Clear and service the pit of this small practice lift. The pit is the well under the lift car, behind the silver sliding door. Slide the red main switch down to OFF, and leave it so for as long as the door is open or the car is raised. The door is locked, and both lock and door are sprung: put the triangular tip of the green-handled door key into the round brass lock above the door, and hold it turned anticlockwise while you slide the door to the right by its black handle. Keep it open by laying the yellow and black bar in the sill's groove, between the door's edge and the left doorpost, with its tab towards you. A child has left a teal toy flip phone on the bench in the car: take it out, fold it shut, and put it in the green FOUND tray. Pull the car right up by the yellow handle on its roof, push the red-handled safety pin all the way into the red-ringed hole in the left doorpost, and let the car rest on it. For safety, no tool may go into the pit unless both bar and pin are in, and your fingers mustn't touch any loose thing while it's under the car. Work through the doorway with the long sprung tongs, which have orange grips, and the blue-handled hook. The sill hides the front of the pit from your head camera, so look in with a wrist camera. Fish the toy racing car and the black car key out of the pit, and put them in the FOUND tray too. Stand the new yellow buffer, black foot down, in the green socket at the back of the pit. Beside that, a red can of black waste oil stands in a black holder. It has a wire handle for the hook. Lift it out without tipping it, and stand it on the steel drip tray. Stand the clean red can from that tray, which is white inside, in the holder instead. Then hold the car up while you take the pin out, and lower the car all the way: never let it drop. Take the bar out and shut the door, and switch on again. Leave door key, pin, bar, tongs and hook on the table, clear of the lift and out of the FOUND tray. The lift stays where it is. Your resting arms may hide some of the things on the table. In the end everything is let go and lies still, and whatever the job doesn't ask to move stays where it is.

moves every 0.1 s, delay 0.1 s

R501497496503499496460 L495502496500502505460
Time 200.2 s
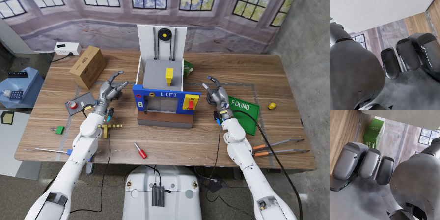C564 R553682378416486552463445425094e589657234 L456676376590488542467544584098e415655236

R501493491505499491460 L489504493500503509460
R502491486507499487460 L482506489500504514483
R501488482509498485460 L480508486499505517500
R501488481510497483466 L477507485499506519500
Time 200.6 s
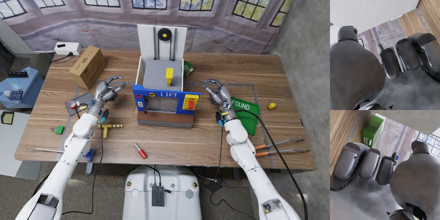C564 R554679374414494550457458420025e592656231 L452679373593502537465539585054e409652235

R502488481510497483486 L477507485500507519500
R502487481510498483500 L477507485500506519500
R502487481510498483500 L477508485499506519500
R502487480510497483500 L478507485499506519500
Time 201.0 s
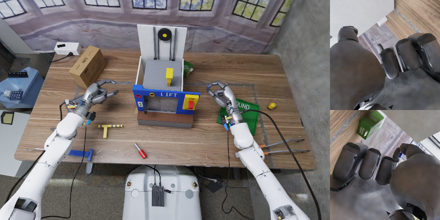C564 R554673367412510547452482414000e599652227 L443682367592528529464529588053e399645232

R503487481510497483500 L477507485500506519500
R503486481510498483500 L478507485500507518500
R502485481510498483500 L478507485499506518500
R502486481510497483500 L478507485499506519500
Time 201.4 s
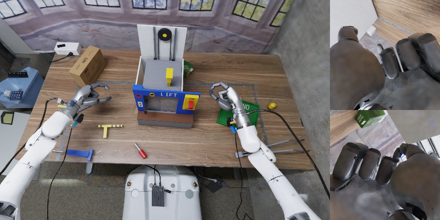C564 R555668360415525547453507412000e607647222 L433686361583552520465520592053e390637230

R503487482510497483500 L478508484500507519500
R501488483510497483500 L478508485500506519500
R499489483510497483500 L479508484499506519500
R497491485510497483500 L480507484499506518500
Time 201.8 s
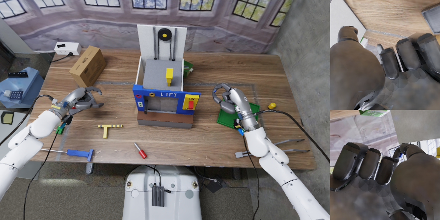C564 R555662353421538548462532413000e614641218 L424689355567573513469511594053e384627228

R496492486509496483500 L479507485499506518500
R496491486509496484500 L478508485499506519500
R497491487510496483500 L479508485500507519500
R496492487510496483500 L480508484500507519500e495489491
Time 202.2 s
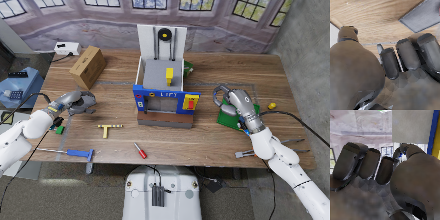C564 R554659347430550551477552417000e619634216 L415692349546589508476504597053e380619226

R496491487509496483500 L480509484499506518500e497492490
R495491486509496483500 L480506485499505517500
R495491486510496483500 L479505486500506518500
R495492486510496483500 L480507485500507519500e497489492
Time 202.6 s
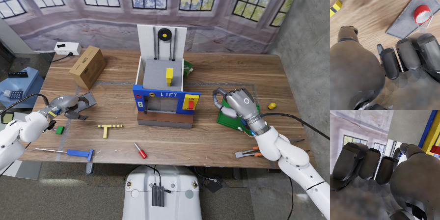C564 R552655342441559555496566425000e623627214 L406696343521598504484499599053e378613223

R495492486509496483500 L480509484499507519500e498493491
R495492486509496483500e504491488 L481507484499506517500
R495492485509496483500e501497485 L480506485499506518500
R496490486509496484500 L480508484499506519500e499492492
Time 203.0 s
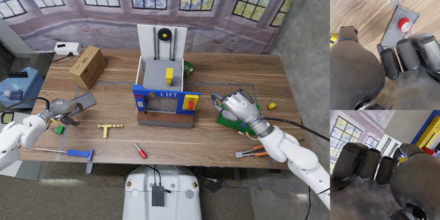C564 R550653337454565561519574435000e626620211 L397699337493600503494497600053e376608221

R495489486510496483500 L482509483499506518500e500500489
R495491487510496483500e500497487 L483509483499506517500
R494493487510496484500e499502487 L481508485500506518500
R492493491510496485500 L481509484499506518500e500504489
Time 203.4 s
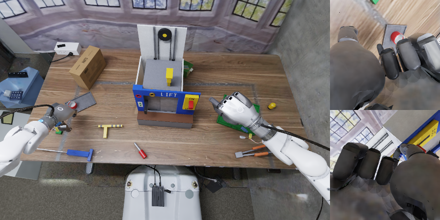C564 R548649332467566568542575448000e627618206 L388702331466594504504497600053e376605218

R490495494511495485500 L482510482498506517500e501510486
R488498497512495484500 L487508486499504513500
R486501498512495485500e498506502 L490506490500504511500
R484501498512495485500e497509503 L495504494500502505500e502512490
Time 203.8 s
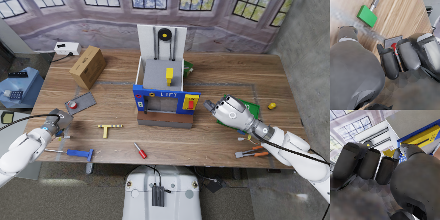C564 R545648330477560576562570464000e627617206 L380705326445584507512499599053e376606214

R484499499512496486500 L499503496e503519488
R484498499512495486500
R485500499511495487500 L500497503
R490500499507497492500e498508503 L500498501e504515492
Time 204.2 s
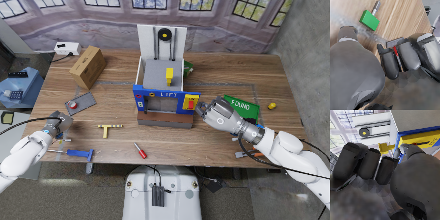C564 R539649330484551585578559479000e627618207 L380706324444582508513500599053e377611211

R491500499505497493500e496511501 Le505520490
R492500500506497492500 L501499502
R491498500507497492500 L499498502
R492500499505498494500 Le505517493
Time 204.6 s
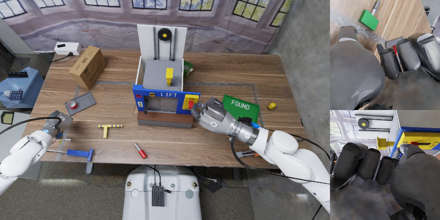C564 R536650330487544589585550488000e626620209 L380706325444582508513500599053e378614209

R492500499505498494500e497507502 Le507521491
R492500499506498493500e497509502
R494499500504498496500 L499498502
R496499499
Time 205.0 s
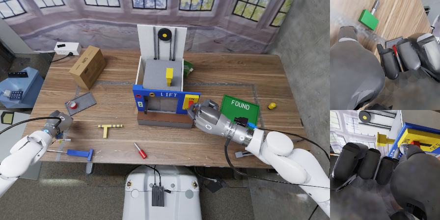C564 R534650330488539591590543493000e626621210 L380706325444582508513499599053e379618207

Le504510496
Le503508497
hold
hold
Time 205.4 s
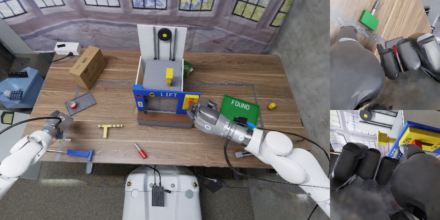C564 R533650330488538592590543494000e626621210 L380706325444582508513500599053e379620207

hold
hold
hold
hold
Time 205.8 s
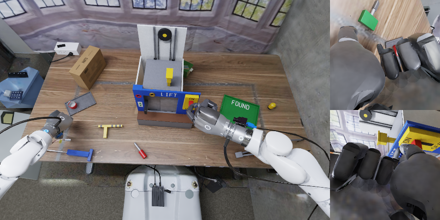C564 R533650330488538592590543494000e626621210 L380706325444582508513500599053e380620207

hold
R498504506 L496505501
R495509511 L491509502
R495515513501501500500 L487514503
R494518512e492519508 L484517503
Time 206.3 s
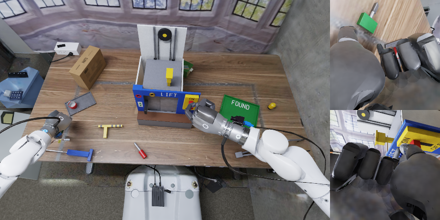C564 R532652332488538592591542495000e625623213 L377708325444582508513499599053e380621208

R496522507e491519503 L484518503
R499521503 L487516502e505512505
R500515501 L493510501e504511502
R500514500 L497506501
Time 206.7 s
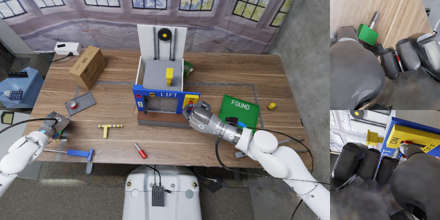C564 R531660334488537592591542495000e622628214 L371714327443582507513500599053e381623210

R501514500 L498504502
R501514499 L499505500
R501512499 L499505500
R500509500 L500503500
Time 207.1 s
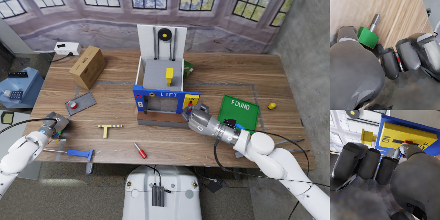C564 R531664334488537592590542495000e621630214 L370715327443582507513500599053e381625210

R500509500
R500509500
R500509500
R500508499
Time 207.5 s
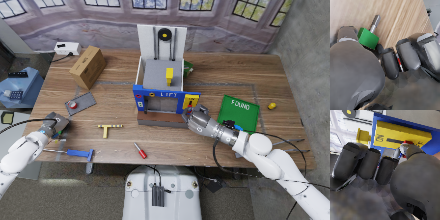C564 R531667334488537592591542495000e621631214 L369716327443582507513500599053e382625211

R500505499
R500503500
R500503500
R501503499
R501503499
R501503499
R500502499
R500502499
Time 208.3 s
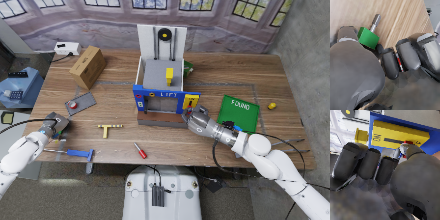C564 R531668334488537592590543495000e620632214 L370716327443582508513500599053e382625211

R500502499
R500502499
R500502499
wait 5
R499498496499500499536 L500500500500500501460
R498494492499500499536 L500500500500500501460
R499497491499500499521 L500500500500500500465
R497495492 L499500500500500500465
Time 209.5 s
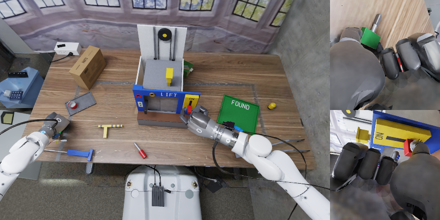C564 R530668332489539592591542494032e621631213 L370716327443582508513500599037e381625210

R498489499 L503487500499501501465
R499492501 L508475500499503501490
R500493502 L517468503499506502490
R499493502 L522470502498508502490
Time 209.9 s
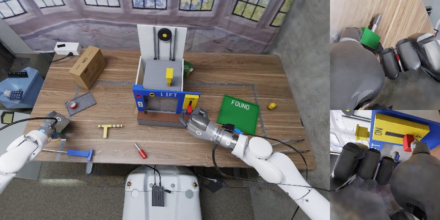C564 R530667331488539591591542493033e622630212 L373711326443582508516502599037e380622210

R499493502 L526473501498510502490
R499494501 L527476501498510503490e499497498
R498496499 L530478501497510503490e500502500
R498499497501501500500 L532478503498510502490
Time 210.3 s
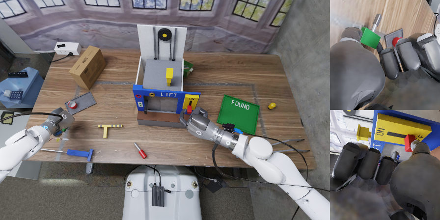C564 R530667331488538592590542494033e622630212 L383702325441580511529507595037e379617210

R498499497 L523481505499508501490
R492502494502501501500 L522482503499508502490
R487505491504502502500 L526480501498509503490e500502506
R483508487503501503500 L532478502497511502490e501504509
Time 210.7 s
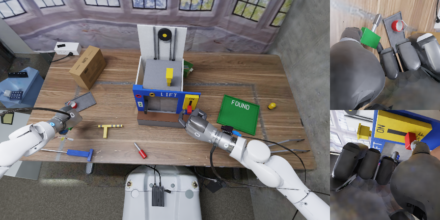C564 R528667329490536593590542493033e621631210 L394695325441579516540512591037e378616212

R487507490 L524482504499508501490
R481507494503501503500 L523482504499508502490
R473508497506502505500 L528482501497510502490
R467512495506502507500 L531479502498511503490e502503516
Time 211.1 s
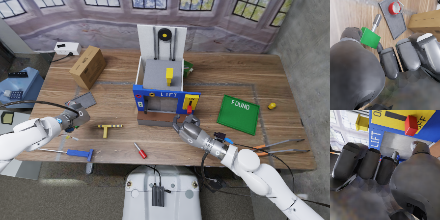C564 R521671326491531595589545494033e617637207 L405688325442579520551516584037e378616216

R476509498504501505500 L521484502499508503490e504513511
R474508500503500505500 L526484503499508501490
R469506504505501505500 L529481502498509502490
R463508503505501506500 L531478502498511503490e503502523
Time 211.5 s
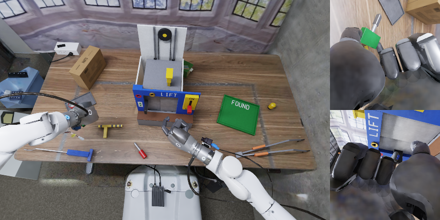C564 R511675325490523597586551496033e608647206 L416682325443578524561521577037e379616221

R473506503503500505500 L522484502498508502490e506511518
R474505504503500504500 L525484503499508501490
R470504506504500504500 L528481502499510502490
R464506504504499505500 L532479501498511502490
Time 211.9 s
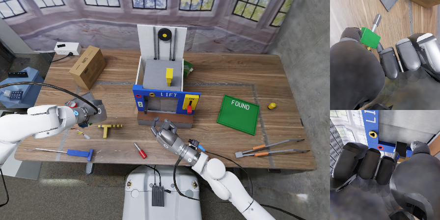C564 R499678327490517598583556499033e597655208 L426676325444578528569525567037e380617229

R473504504503499503500 L522484502499508502490e507506522
R479503504502500502500 L523484501500509502490e508507520
R481501504503500502500 L529482498499510501490
R479502503503500503500e485506512 L532479499499512502490
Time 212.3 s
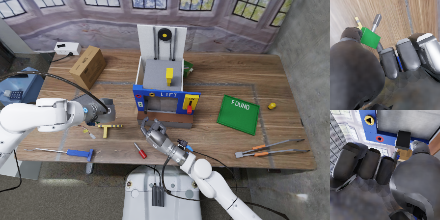C564 R489680328489513598580559501034e588660211 L437669323446577533577529557037e382618238

R484502503e490504511 L522484500500509502490
R491500502 L523484500500509502490
R498498502 L527483497499510502490e504485524
R500498502 L533480497500512502490e505481527
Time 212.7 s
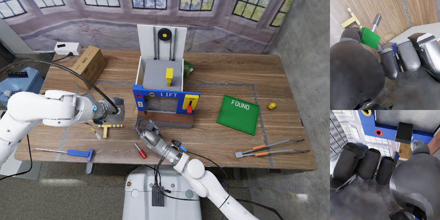C564 R483681328488511599579561502034e585662213 L447663322450577539584532545037e385617247

R500498501 L521485498500509502490
R500497501 L522485498500509502490
R500497501 L526482497499510502490
R500498501 L532480497499512502490e510479529
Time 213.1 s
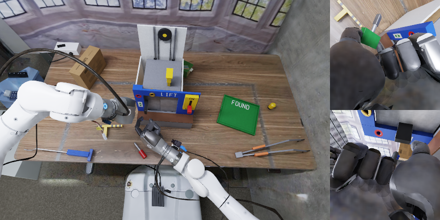C564 R484681328488511599579561502034e585662213 L458656320454576545588534532037e388612257

L522485500500508502490e505476521
Re504498505 L523487500500509502490
Re504498505 L530488498500512503490
L534487498500513503490
